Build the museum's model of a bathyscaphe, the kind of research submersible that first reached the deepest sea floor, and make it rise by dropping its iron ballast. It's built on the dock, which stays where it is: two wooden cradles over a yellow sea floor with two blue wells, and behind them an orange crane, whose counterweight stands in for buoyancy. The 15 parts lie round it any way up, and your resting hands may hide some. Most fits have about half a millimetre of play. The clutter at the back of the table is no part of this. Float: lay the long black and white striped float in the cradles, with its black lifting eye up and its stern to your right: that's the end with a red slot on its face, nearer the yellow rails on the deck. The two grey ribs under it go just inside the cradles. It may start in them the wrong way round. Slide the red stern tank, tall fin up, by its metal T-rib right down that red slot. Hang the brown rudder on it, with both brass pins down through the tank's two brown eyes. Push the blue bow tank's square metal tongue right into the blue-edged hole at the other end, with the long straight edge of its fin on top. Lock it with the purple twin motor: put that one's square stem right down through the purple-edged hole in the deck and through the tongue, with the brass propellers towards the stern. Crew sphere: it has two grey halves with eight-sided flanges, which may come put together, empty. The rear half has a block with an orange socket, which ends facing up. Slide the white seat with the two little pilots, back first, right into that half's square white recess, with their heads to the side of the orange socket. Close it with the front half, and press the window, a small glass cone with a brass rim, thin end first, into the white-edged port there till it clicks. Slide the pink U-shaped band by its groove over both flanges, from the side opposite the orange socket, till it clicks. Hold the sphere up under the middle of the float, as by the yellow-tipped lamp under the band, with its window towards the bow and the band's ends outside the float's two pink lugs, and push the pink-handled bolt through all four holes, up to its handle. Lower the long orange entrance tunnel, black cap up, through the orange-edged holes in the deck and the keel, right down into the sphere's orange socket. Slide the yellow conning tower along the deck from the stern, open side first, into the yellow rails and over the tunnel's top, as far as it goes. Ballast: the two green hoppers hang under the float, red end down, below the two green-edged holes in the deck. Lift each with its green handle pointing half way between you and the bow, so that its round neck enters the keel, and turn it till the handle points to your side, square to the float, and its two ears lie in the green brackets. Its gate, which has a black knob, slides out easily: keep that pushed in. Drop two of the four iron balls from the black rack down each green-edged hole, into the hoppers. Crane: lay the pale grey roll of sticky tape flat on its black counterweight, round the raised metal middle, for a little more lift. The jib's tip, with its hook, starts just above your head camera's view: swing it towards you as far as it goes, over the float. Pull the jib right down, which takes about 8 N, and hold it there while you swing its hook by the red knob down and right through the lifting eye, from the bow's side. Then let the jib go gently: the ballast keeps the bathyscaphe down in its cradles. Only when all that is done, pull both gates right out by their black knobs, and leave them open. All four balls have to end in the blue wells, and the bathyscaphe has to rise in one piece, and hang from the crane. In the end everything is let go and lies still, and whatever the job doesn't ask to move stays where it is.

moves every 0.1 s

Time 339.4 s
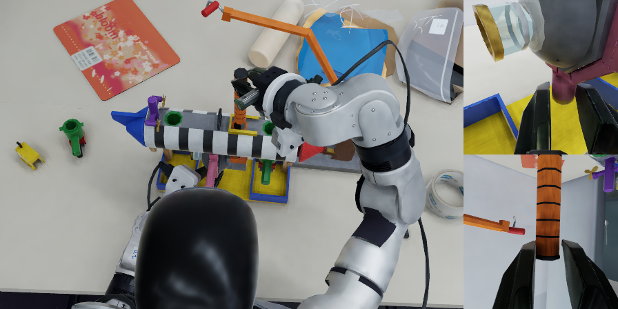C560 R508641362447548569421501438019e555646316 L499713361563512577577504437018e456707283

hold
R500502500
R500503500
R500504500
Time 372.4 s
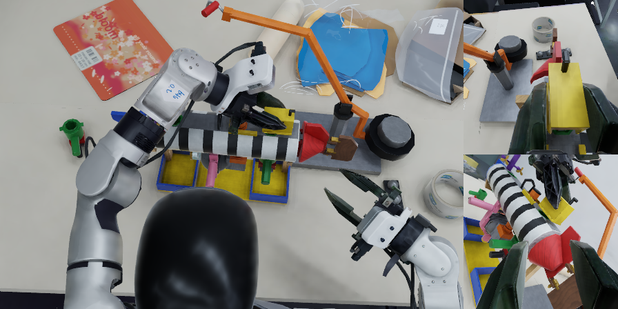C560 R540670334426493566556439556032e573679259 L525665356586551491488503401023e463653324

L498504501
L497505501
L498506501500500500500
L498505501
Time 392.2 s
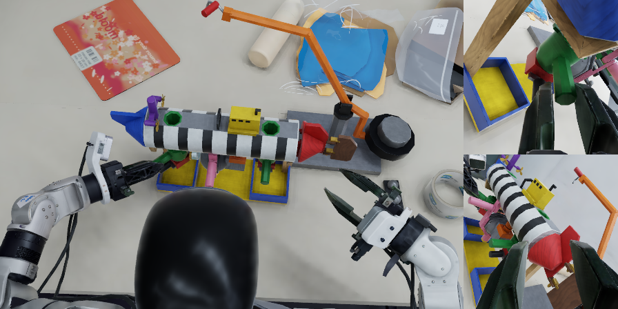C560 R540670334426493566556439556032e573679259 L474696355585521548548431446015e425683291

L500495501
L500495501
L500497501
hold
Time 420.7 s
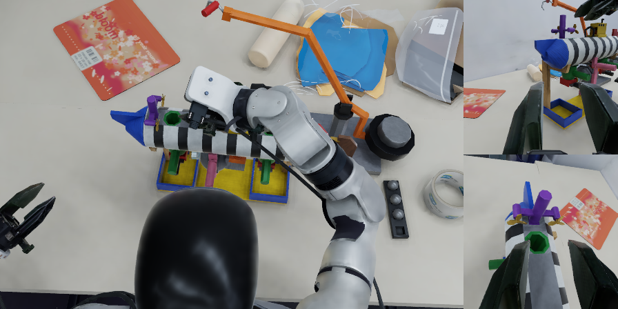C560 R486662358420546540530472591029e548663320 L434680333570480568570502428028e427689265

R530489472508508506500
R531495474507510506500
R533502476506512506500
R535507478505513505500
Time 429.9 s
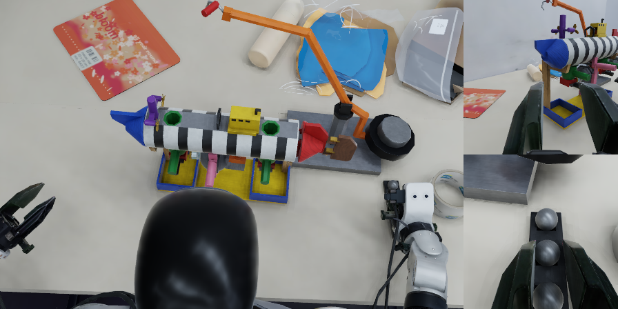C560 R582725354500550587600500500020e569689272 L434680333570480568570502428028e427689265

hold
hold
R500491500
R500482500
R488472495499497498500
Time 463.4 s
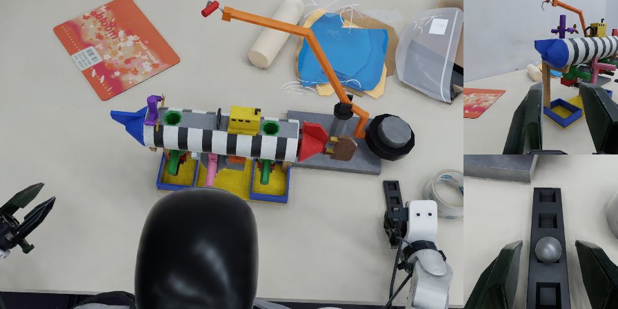C560 R582726346499550587600500501041e565692265 L434680333570480568570502428028e427689265

R501498502
hold
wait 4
R500500500501500500495
R500500499501500500495
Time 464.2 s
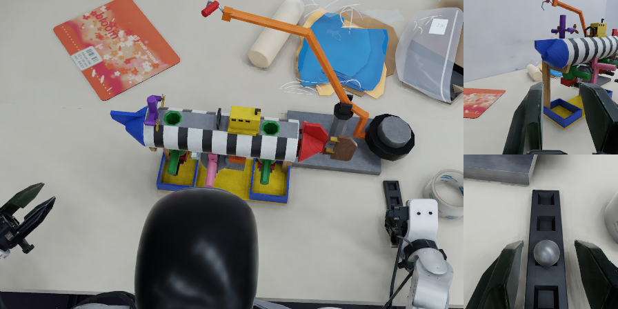C560 R582725346499550587600500501038e566692266 L434680333570480568570502428028e427689265

R500500500501500500492
R499501499500500500492
R499501499500500500492
R499501499500500500492
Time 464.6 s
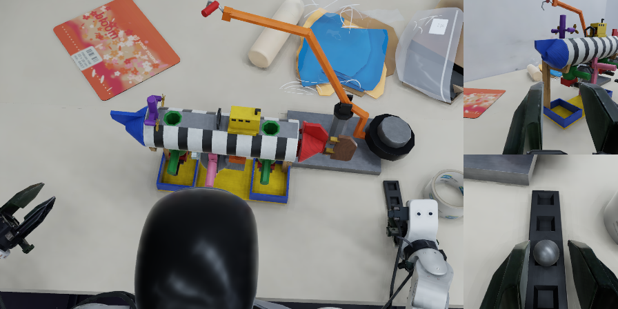C560 R582725346500549587600500501027e565692266 L434680333570480568570502428028e427689265

R499500500500500500492
R500500500500500500492
R500500500500500500492
R500500500500500500492
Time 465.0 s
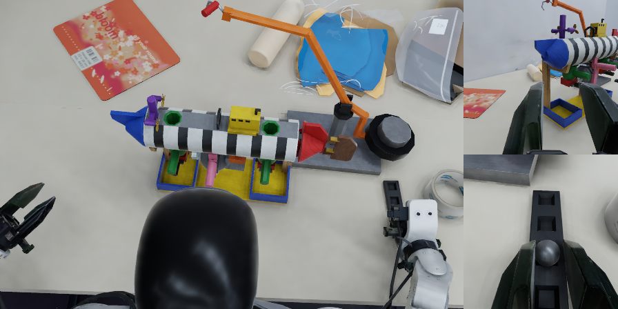C560 R582725346499549587600500501020e565692266 L434680333570480568570502428028e427689265

R500500500500500500495
R500500500500500500495
R500500500500500500506
hold
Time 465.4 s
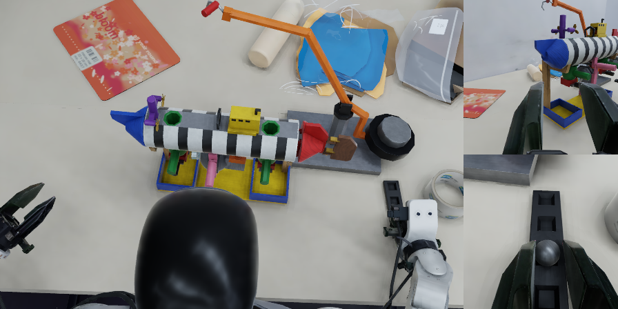C560 R582725346499549587600500501020e565692265 L434680333570480568570502428028e427689265

hold
hold
R500493500
R500486500
R496475502498498500500
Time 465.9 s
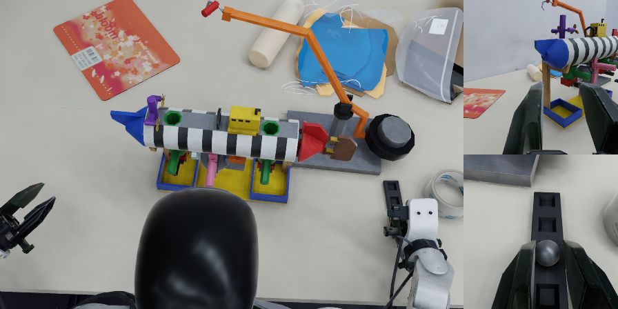C560 R582723346499550587600499501020e566691265 L434680333570480568570502428028e427689265

R491466505498496500500
R479466507495490499500
R470470507493485498500
R464471504492481498500
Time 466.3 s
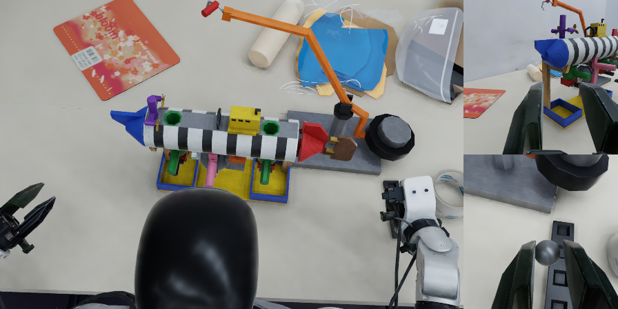C560 R575711348490556583599496515020e572685267 L434680333570480568570502428028e427689265

R461472500493480498500
R458469495495480499500
R457465493497479499500
R457458492500479500500
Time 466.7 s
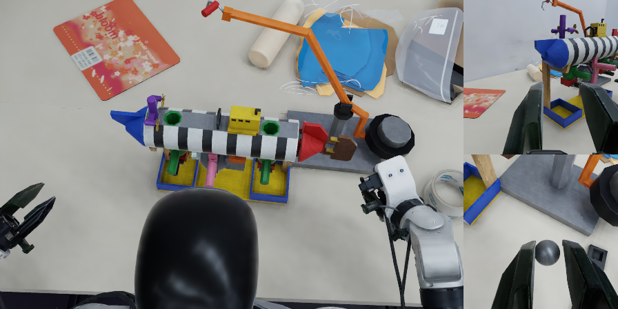C560 R560700347471561574591495540020e576677272 L434680333570480568570502428028e427689265

R457455492502479501500
R458453493505480501500
R459452494506481501500
R459452498508482501500
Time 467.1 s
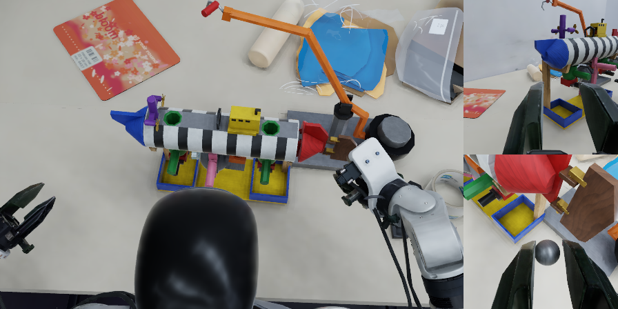C560 R545683345453556568578491562020e578670278 L434680333570480568570502428028e427689265

R459453501508482502500
R458461508508482501500
R458467514507482500500
R465480520505486500500
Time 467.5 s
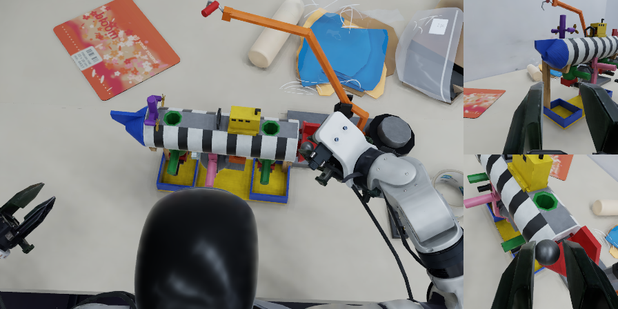C560 R529668348437548561560480577020e578663288 L434680333570480568570502428028e427689265

R475494521502490499500
R484503519499493499500
R489502518500496498500
R494500514500498499500
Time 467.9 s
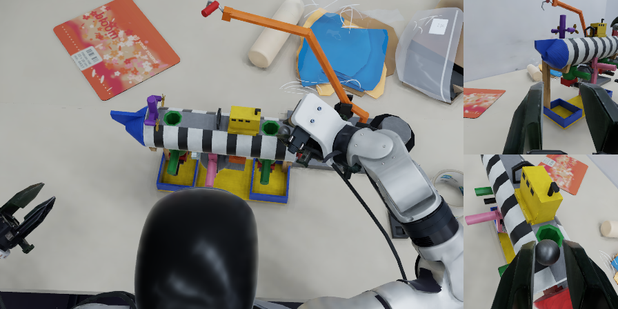C560 R521667353432549555551478583020e575660296 L434680333570480568570502428028e427689265

R495500512501499499500
R496499510501499500500
R495497510
R496496509501499500500
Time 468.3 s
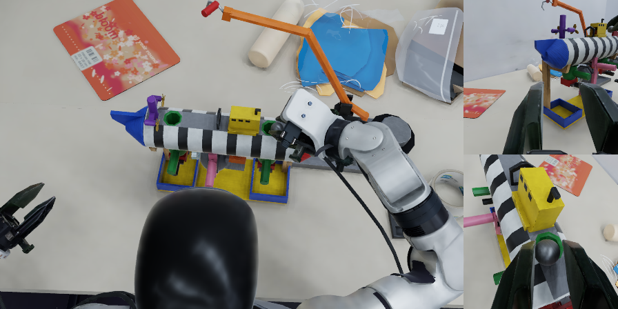C560 R519669355431550553549478585020e573660300 L434680333570480568570502428028e427689265

R496496509
R496497509502499500500
R496497509
R498495507
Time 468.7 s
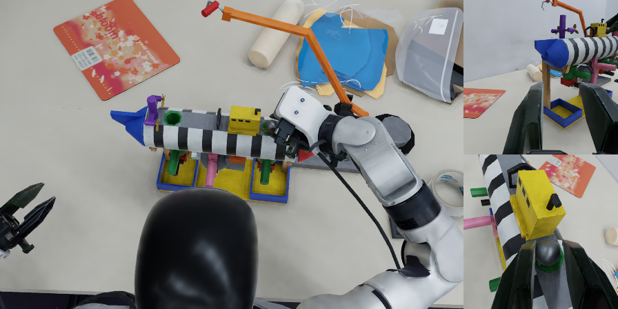C560 R517670357430550551547477586020e572661302 L434680333570480568570502428028e427689265

R500493505
R501493504
R501492504
R501493504
R501493504
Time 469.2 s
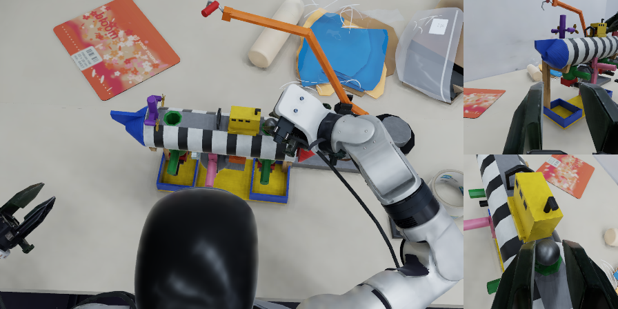C560 R517670358430550551547477585020e572661302 L434680333570480568570502428028e427689265

R501494502
R500495501
R500497501
hold
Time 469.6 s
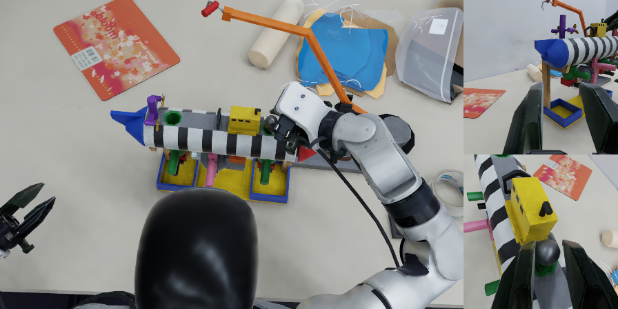C560 R517668358430549552547477585020e571660302 L434680333570480568570502428028e427689265

hold
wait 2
R500501500
R500503500
R500504500
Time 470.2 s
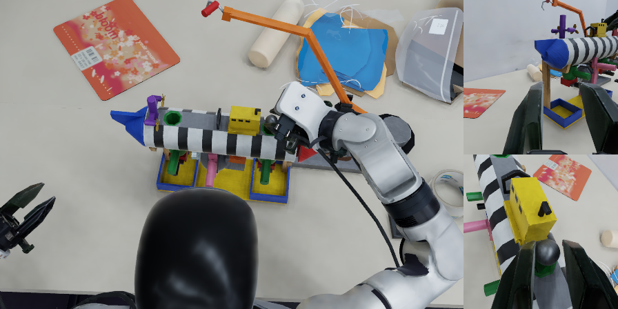C560 R517669359430549552547477585020e571661302 L434680333570480568570502428028e427689265

R501505500
R500505500
R500505500
R500504500
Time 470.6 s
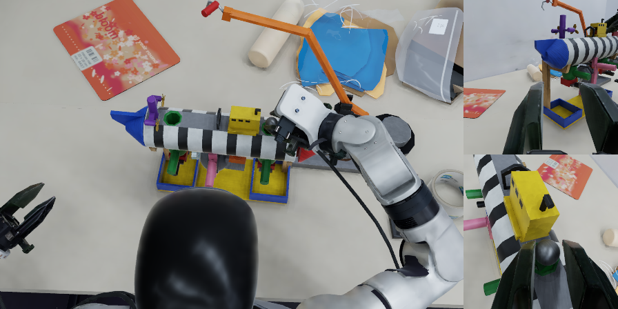C560 R517670359430549552547477585020e572661302 L434680333570480568570502428028e427689265

hold
hold
hold
R500501500500500499514
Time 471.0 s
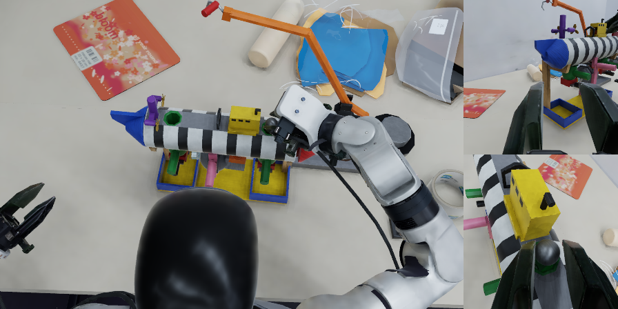C560 R517670359430549552548477585020e572662302 L434680333570480568570502428028e427689265

R500501500500500500508
hold
hold
hold
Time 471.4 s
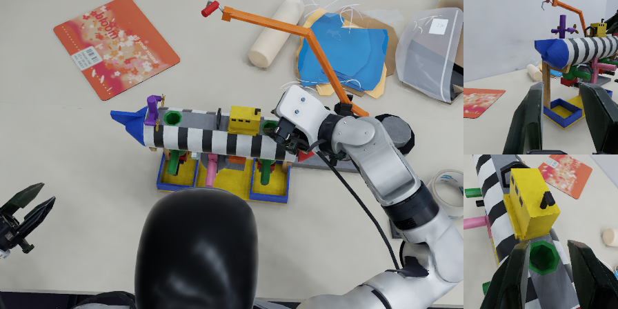C560 R517670359430549553548476585028e572661302 L434680333570480568570502428028e427689265

hold
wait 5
R508488498500501500500
R516476497499503500500
R525474506498509503500
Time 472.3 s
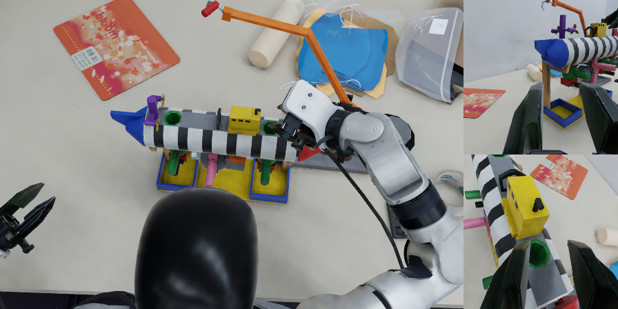C560 R521665359432549555550476583028e572659301 L434680333570480568570502428028e427689265

R530481516496514505500
R525490515496512505500
R529494516497514504500
R535497518496516504500
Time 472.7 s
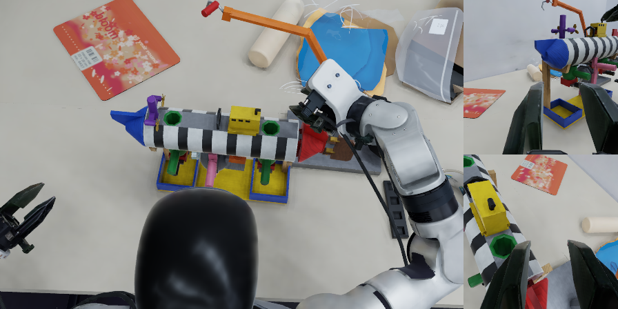C560 R529661364438547563563482576028e572657301 L434680333570480568570502428028e427689265

R531498516497514503500
R533502514497515503500
R536506513496516503500
R533505511497515502500
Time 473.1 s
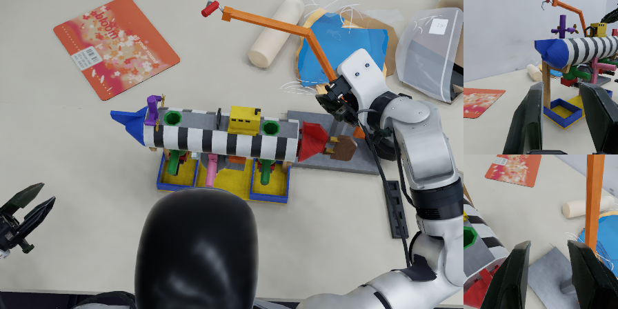C560 R540662369447547571576488564028e573657300 L434680333570480568570502428028e427689265

R534508509497514502500
R537512508496515502500
R535511507496514501500
R534512505497514501500
